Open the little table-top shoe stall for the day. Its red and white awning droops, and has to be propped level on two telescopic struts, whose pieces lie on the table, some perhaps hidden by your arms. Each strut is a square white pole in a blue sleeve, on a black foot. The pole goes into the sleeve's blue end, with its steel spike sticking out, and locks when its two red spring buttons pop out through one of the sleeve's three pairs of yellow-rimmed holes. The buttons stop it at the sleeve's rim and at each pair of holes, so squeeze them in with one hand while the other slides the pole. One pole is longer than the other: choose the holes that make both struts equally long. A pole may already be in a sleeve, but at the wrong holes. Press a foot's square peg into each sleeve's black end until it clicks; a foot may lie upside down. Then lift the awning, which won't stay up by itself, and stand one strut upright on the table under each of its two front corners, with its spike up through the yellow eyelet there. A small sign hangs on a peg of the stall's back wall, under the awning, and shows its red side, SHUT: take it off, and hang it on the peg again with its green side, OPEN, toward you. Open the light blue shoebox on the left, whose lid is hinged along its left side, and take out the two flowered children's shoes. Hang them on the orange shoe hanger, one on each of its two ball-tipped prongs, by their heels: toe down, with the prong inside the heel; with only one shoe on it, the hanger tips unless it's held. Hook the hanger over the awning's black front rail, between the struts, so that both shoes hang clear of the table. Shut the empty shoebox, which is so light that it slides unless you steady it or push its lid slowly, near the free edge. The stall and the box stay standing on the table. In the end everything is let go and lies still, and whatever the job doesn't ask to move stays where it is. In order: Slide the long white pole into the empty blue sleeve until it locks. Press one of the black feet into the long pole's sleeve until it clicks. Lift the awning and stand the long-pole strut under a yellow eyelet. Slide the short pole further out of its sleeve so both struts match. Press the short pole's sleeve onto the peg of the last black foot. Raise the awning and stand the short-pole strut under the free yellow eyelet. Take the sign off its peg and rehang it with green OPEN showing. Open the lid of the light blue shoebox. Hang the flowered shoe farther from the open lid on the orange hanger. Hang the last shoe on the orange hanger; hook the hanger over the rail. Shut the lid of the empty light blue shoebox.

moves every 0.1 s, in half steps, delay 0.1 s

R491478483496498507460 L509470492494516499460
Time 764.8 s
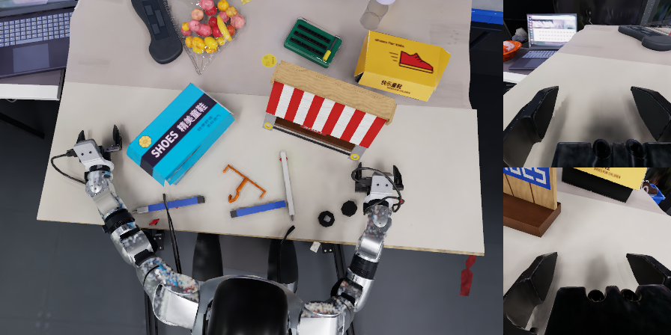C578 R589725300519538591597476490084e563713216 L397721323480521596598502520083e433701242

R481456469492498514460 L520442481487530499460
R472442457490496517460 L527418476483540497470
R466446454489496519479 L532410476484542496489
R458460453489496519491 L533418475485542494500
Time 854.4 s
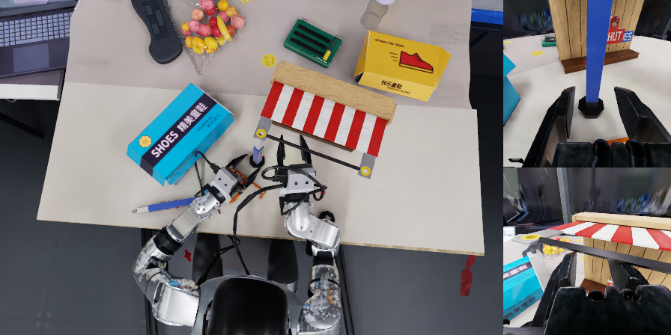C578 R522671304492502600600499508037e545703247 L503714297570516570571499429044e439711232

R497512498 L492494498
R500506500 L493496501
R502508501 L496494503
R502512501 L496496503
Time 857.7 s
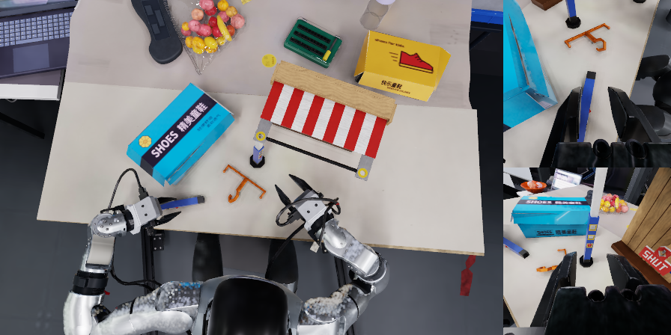C578 R519691283440534572574488567037e572698228 L454711268574561529534503406029e419679208

R501520489489478491500 L427530500492508514500
R505520491490478490500 L424532496491510516500
R504522489488476489500 L421532494489512515500
R505518491490478490500 L426530497491510516500
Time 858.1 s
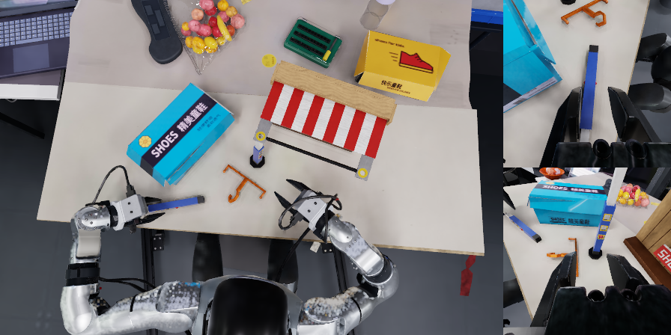C578 R518695280431543559561490579037e575694226 L442715268571568520525502403029e418678213

R503518490490476490500 L428530494489508515500e497478537
R504518489491474488500 L434530491490508513500e499478538
R507516492492478489500 L446520495492506509500
R506518490491476488500 L468514496
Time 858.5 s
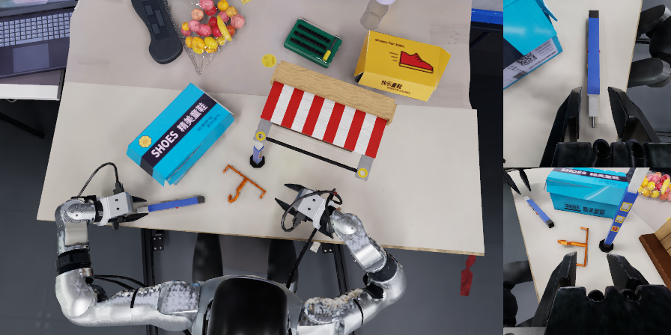C578 R518698277426550544546492588037e577690226 L432719267566574513518500402029e418677219

R503520486489470487500 L483508493495498502500
R505516491492480491500 L492504498
R505516491492480491500 L495500502e501474507
R505516491492480491500 L495500502e501470510
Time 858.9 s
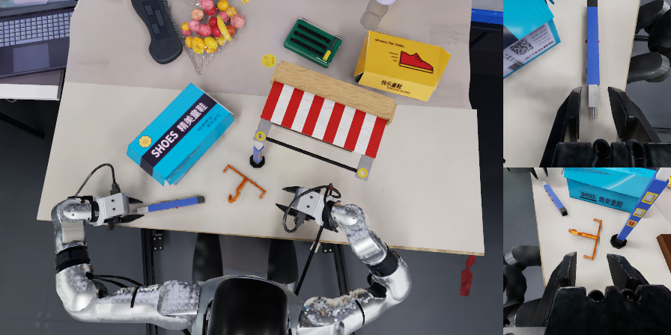C578 R518701275423556530533496594037e577687227 L431720266566574511517499402029e418677221

R507516492492480489500 L493498501
R506512497495488493500 L496500503
R506510497495490493500 L497500501
R506508497495486493500 L497500501
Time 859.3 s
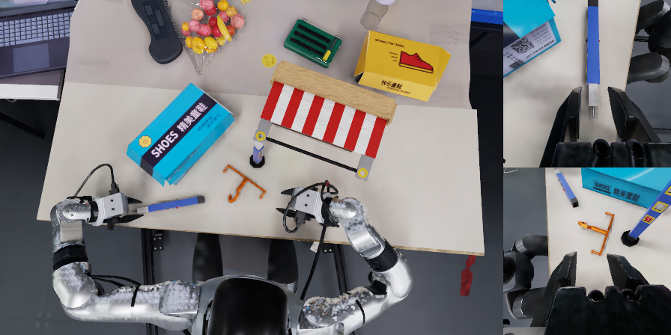C578 R517704272423561518522499597037e577686229 L430720267566574511518498402029e418674222

R506510494496484491500 Le502480508
R506512494494484490500 Le501478510
R505506498497490494500
R505502503
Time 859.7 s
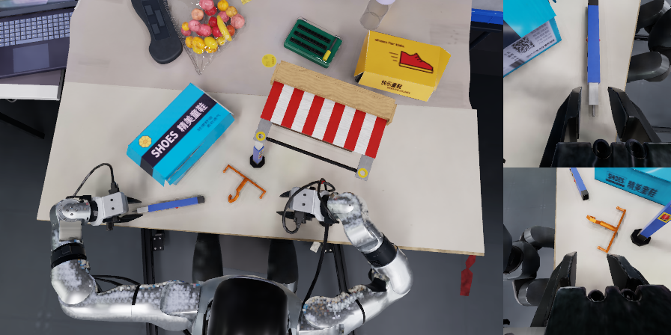C578 R517706271424565508512503599037e577684231 L430720267566575511518498402029e418672223

R504498505
R504496505
R504496505
R503496506
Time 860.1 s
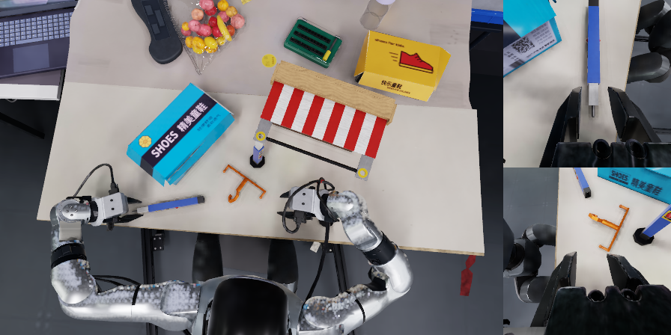C578 R518706270425565506511503599037e576684231 L430720267566574511519498402029e418672223

R504496505
R503496504
hold
hold
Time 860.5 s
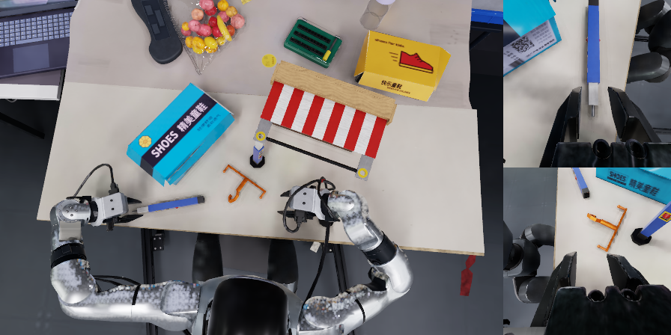C578 R518706271424565507511502599037e576684231 L430720266566574511519498402029e418672223

hold
L500512500
L500524500
L499526497
L498528492
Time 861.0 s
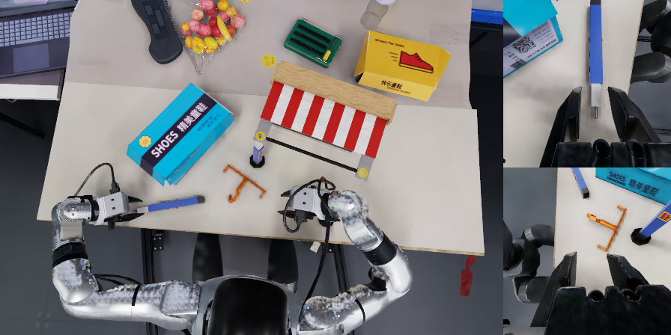C578 R518706271425565507511502599037e576684231 L430723267566574512519499402029e418674223

L498524495
L501522498499502502500
L501518498e501502507
L502518497e502500508
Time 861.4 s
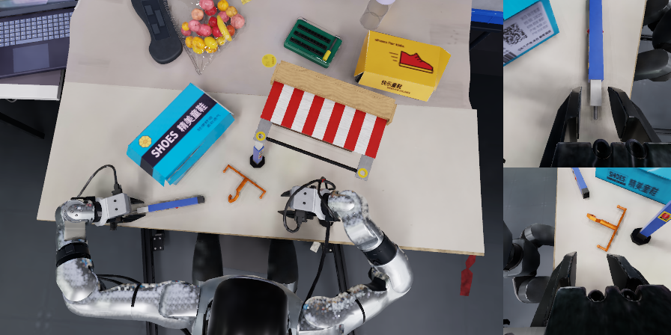C578 R518706271425565507511502599037e576684231 L430726267566575511518499402029e418676224

L502518497
L503516499
L503512499
L501508498
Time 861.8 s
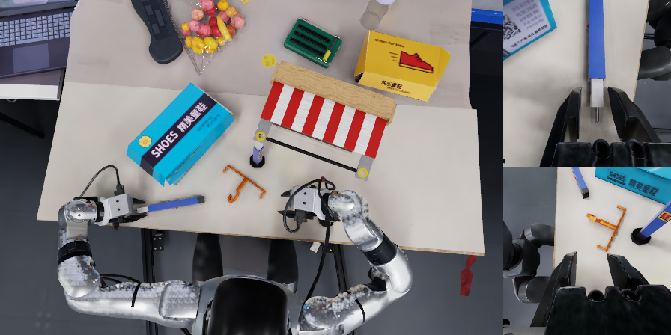C578 R518706271425565507511502599037e576684231 L430728267565575511518498402029e419676225

L501504498
hold
hold
hold
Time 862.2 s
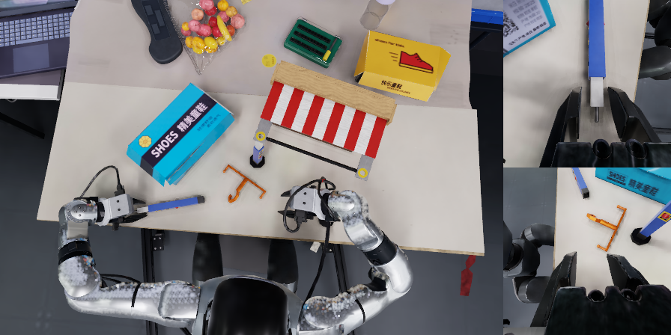C578 R518706271425565507511502599037e576684231 L430728267565575511518498402029e419677225

hold
hold
hold
L500502500500500500471
L500500500500500500471
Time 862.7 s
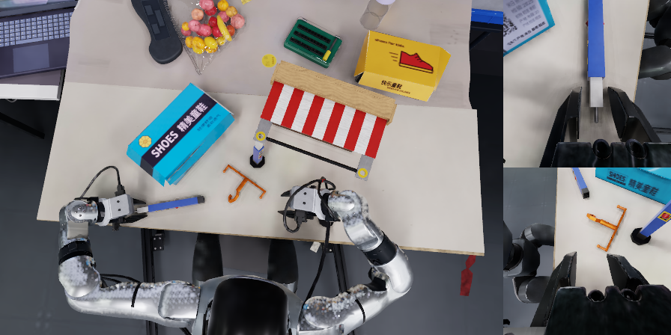C578 R518706271425565507511502599037e576684231 L430729267565575511518499402023e419677225

L501502498500500500484
L501500498500500500489
L499502497500500500489
L499502497498500499489
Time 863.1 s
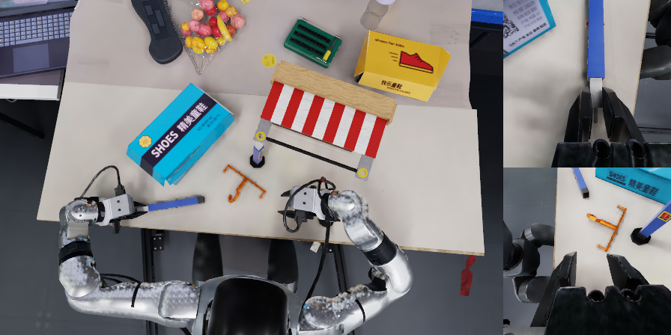C578 R518706271425565507511502599037e576684231 L430728267565575511518499402012e419677225

hold
hold
hold
hold
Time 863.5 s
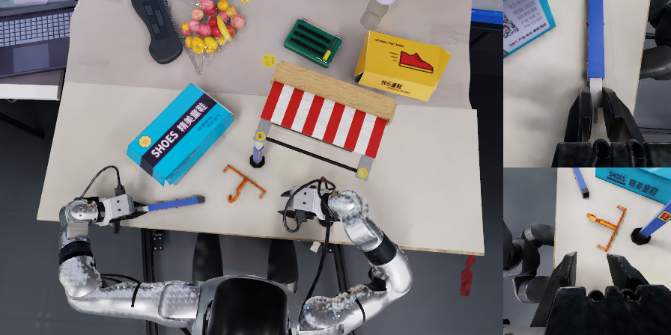C578 R518706271425565507511502599037e576684231 L430728267566574511518499402012e419676224

L513482498499500493490
L527464497502500485490
L556460495505504480490
L579462503513508477490
L573472504513510482490
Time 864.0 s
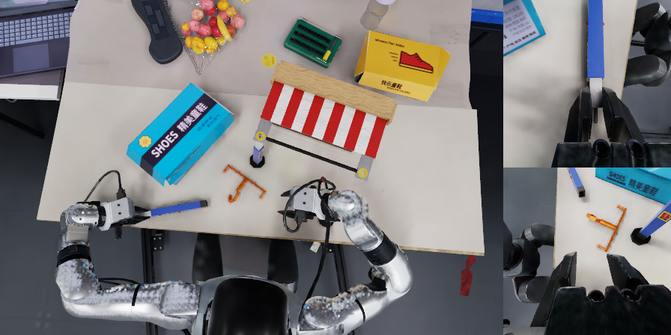C578 R518706271425565507511502599037e576684231 L435726263570571508518494402012e418673223

L574476503513510482490
L579480498512510484490
L575482497510512483490
L580480497511512481490
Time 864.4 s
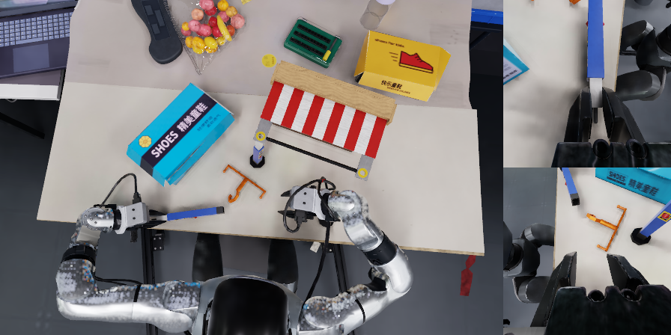C578 R518706271425565507511502599037e576684231 L446725260577564506512494401012e419668223

L582484493509510480490e502494508
L573492481504510484490
L576490483504512484490
L580490481503512483490
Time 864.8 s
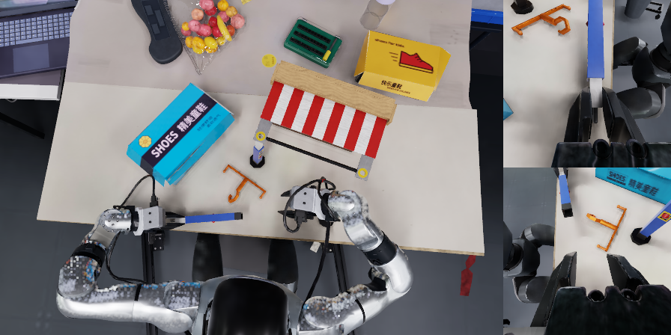C578 R518706271425565507511502599037e576684231 L460723258583555503505497400012e419668224

L573492481502510485490
L573496481500510488490
L579494487502510492490
L566494489501510494490
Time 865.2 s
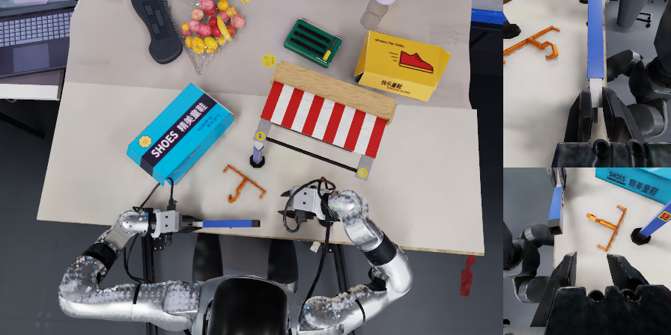C578 R518706271425565507511502599037e576684231 L473722257587549499500499400012e419672224

L562498500500508509490
L564496520501508519490
L573490534502508529490
L565494535497506535490
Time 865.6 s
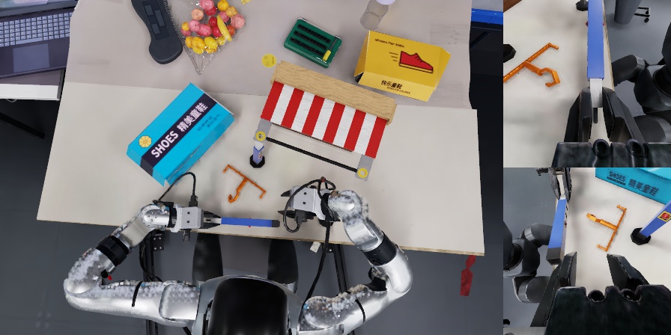C578 R518706271425565507511502599037e576684231 L483720260584554497495502400012e419676228

L536504518494504527490
L527504513493502524490
L527498517496502519490
L537484528503504515490
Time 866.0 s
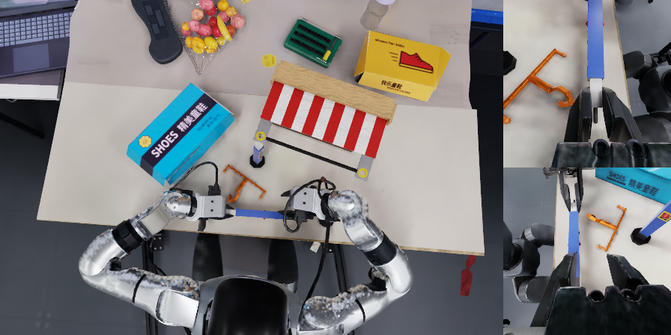C578 R518706271425565507511502599037e576684231 L491719265575566494492499400012e423682237

L518496513499500513490
L513494514501500510490
L516490516502500508490
L522484517504502505490
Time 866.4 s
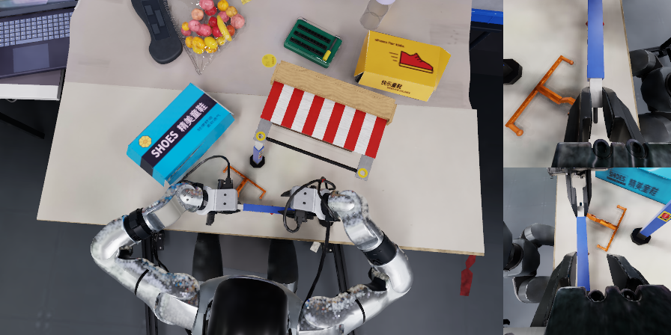C578 R518706271425565507511502599037e576684231 L495718268570571492491497400012e427684245

L516488516
L514488515504502505490
L516484516505502503490
L516484516505502503490
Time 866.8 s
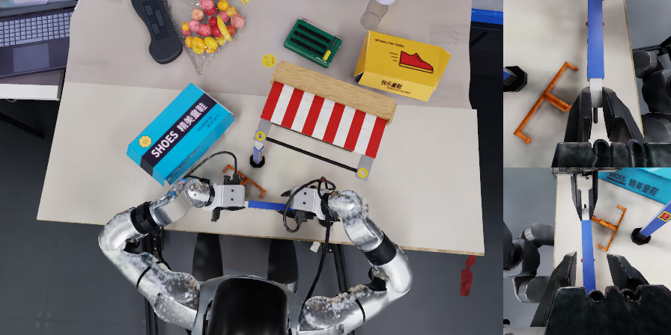C578 R518706271425565507511502599037e576684231 L498717270567574491491497401012e431684250

L514486515505500503490
L509488512506502501490
L506488510507502499490
L505488507506502497490
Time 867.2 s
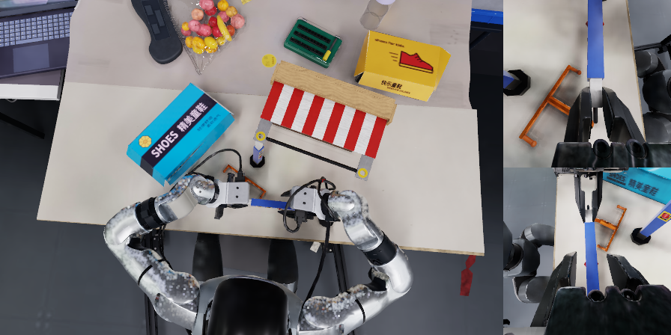C578 R518706271425565507511502599037e576684231 L499717271565575490491495401012e433684252

L507486508506502497490
L507486508508502498490
L507486508508500498490
L506490506506500497490
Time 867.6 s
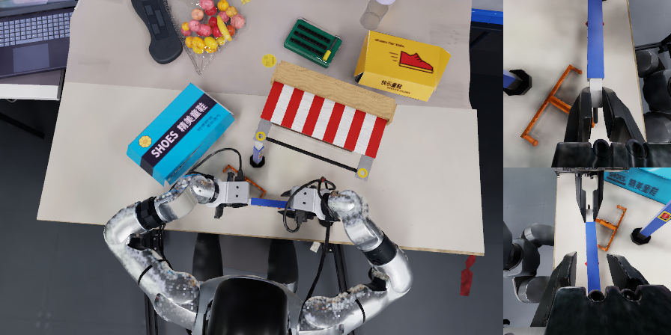C578 R518706271425565507511502599037e576684231 L499716271565575491490497401012e433684253

L505492503
L503494502
L503496499
hold
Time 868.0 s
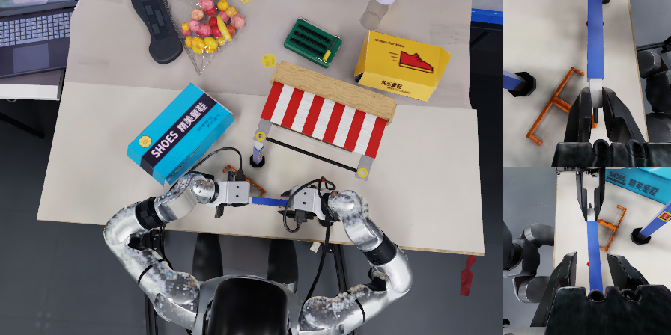C578 R518706271425565507511502599037e576684231 L500716272566575493490498400012e433683253

hold
hold
hold
R489514503
R481528505502500501500
